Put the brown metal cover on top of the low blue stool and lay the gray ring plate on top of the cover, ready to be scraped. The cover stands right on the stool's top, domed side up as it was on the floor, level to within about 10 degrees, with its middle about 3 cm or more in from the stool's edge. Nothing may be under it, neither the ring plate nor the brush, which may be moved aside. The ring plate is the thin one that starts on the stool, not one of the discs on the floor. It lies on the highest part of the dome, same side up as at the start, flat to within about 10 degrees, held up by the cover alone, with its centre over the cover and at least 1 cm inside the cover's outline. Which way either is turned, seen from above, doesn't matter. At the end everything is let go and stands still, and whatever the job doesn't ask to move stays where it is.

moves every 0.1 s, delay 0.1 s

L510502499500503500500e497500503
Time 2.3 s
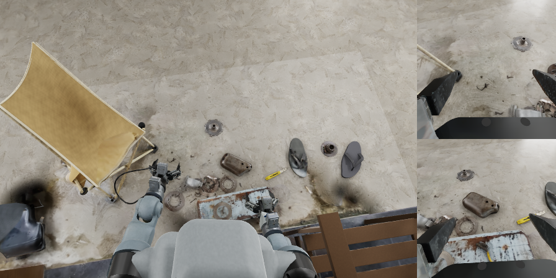C571 R558832301489558581599501512102e580753159 L455831337514559579598502481102e419775191

L537506495500513501500e490501509
L570514486499525502500e481501519
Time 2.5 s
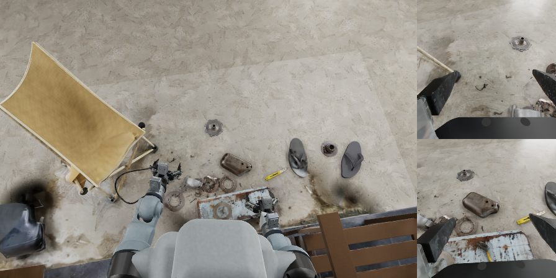C571 R558832301489558581599501512102e580753159 L459832336517559579597502477102e418775192

L591524469498535503500e473500527
L597535447496541504500e468498532
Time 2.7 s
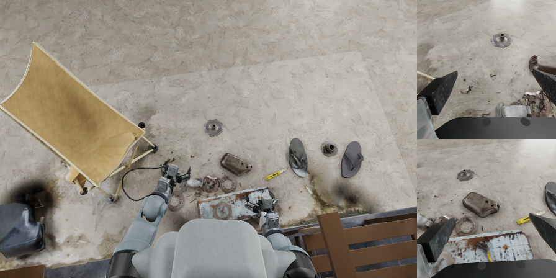C571 R558832301489558581599501512102e580753159 L474835333531560573591504458102e414775196

L585545425494543506500e467495533
L564550412493542508500e469493533
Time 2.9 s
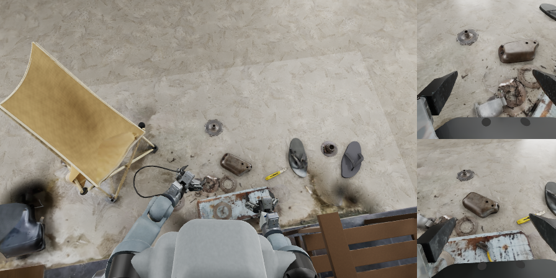C571 R558832301489558581599501512102e580753159 L493842321549563560574505433102e408774202

L538550410492537509500e472491529
L517542423493529508500e478492524
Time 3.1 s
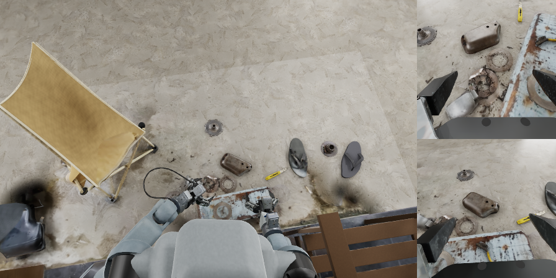C571 R558832301489558581599501512102e580753159 L504851303560569541552505415102e402773208

L505527450495518506500e487494515
L501511479498508503500e495498507
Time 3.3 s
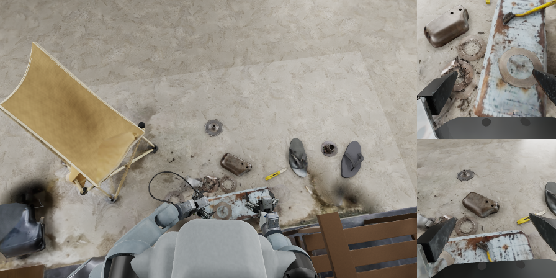C571 R558832301489558581599501512102e580753159 L507859289562574526536503407102e398771212

L500502495
hold
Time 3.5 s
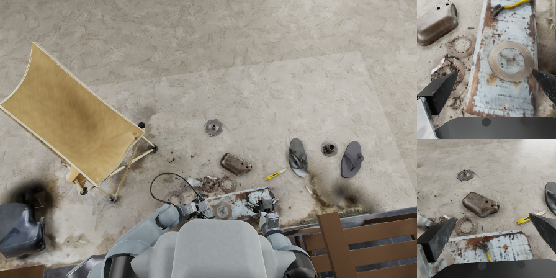C571 R558832301489558581599501512102e580753159 L507860286562575523532503405102e397771213

hold
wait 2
L509511502500500500460
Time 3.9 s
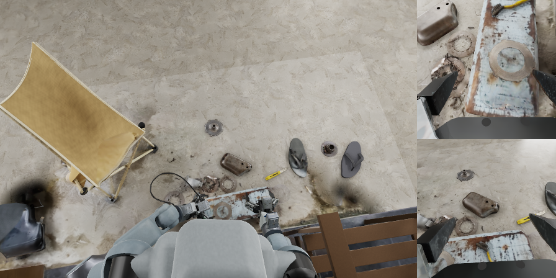C571 R558832301489558581599501512102e580753159 L507860286562575523532503405102e397771213

L518521505500500500460
L524526507499500500460
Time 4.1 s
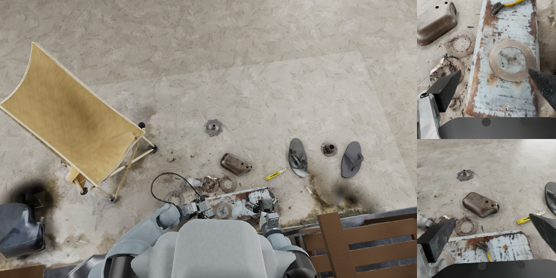C571 R558832301489558581599501512102e580753159 L509863287562575523531503405083e399773214

L522526508500500500467
L515521507500500500479
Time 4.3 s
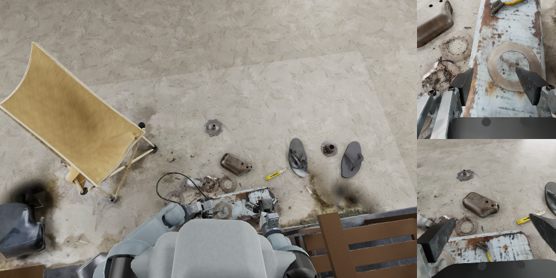C571 R558832301489558581599501512102e580753159 L513868288562575523531503405056e404776216

L509518503500499500489
L504513503
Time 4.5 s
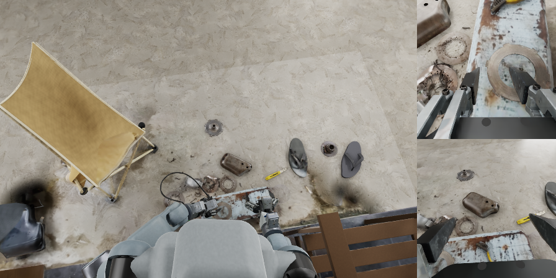C571 R558832301489558581599501512102e580753159 L516872289562575523531503405042e407779217

L503510501
L501506502500500500460
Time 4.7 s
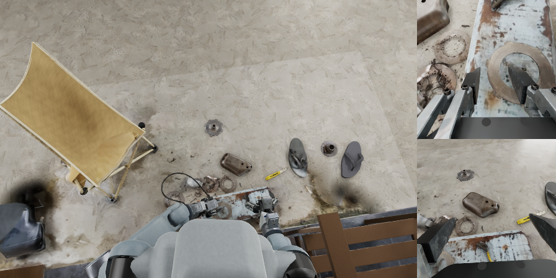C571 R558832301489558581599501512102e580753159 L517874289562575523532503405041e409779217

L501502501500500500460
L500501501500500500471
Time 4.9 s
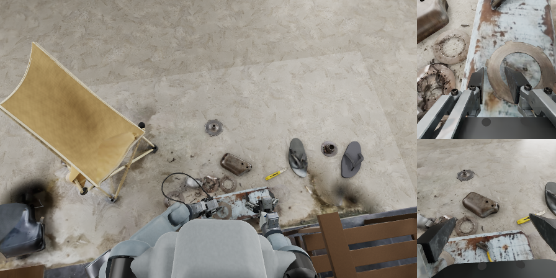C571 R558832301489558581599501512102e580753159 L517875289563574523531503405025e409780218

L500501501500500501481
L500501501500500501481
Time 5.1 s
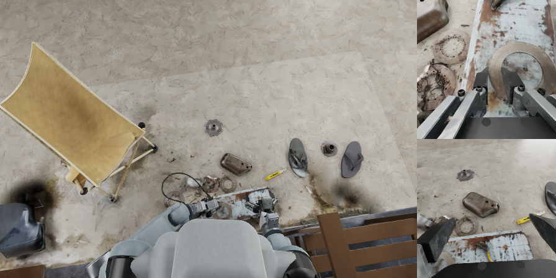C571 R558832301489558581599501512102e580753159 L517875289563575523531503405020e409780218

L500501501500500500481
L500492501
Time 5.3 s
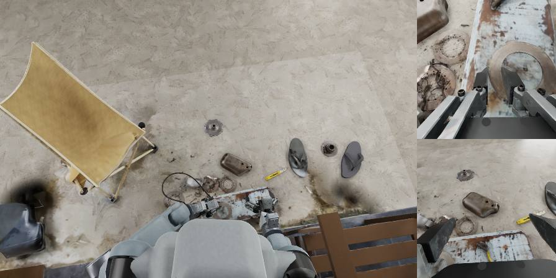C571 R558832301489558581599501512102e580753159 L517875289563575523531503405020e409780218

L500483501
L484473499
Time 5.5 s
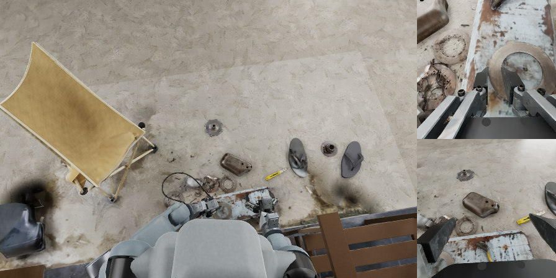C571 R558832301489558581599501512102e580753159 L517873289562575523531503405020e408779218

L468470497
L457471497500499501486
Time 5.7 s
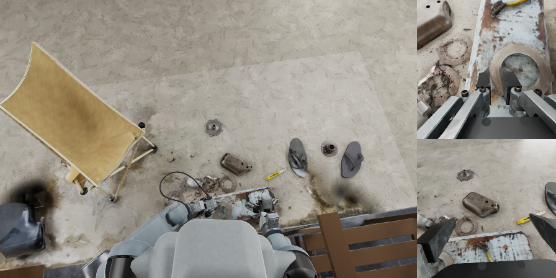C571 R558832301489558581599501512102e580753159 L513868289563575522531503405007e404776217

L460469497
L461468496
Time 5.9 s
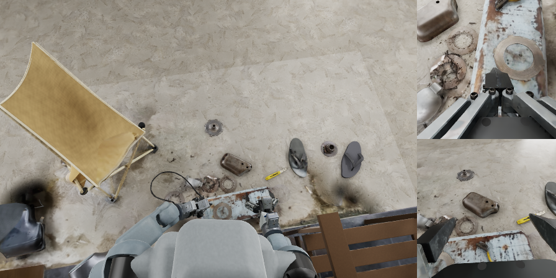C571 R558832301489558581599501512102e580753159 L504863288562575523532502405000e397771215

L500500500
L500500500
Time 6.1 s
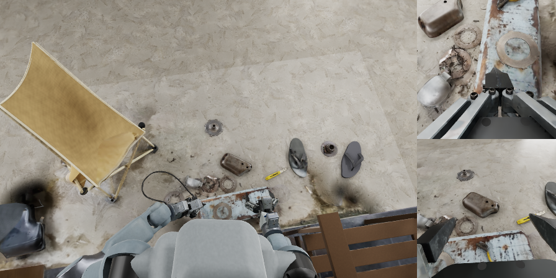C571 R558832301489558581599501512102e580753159 L498860289561576524532504405000e393767213

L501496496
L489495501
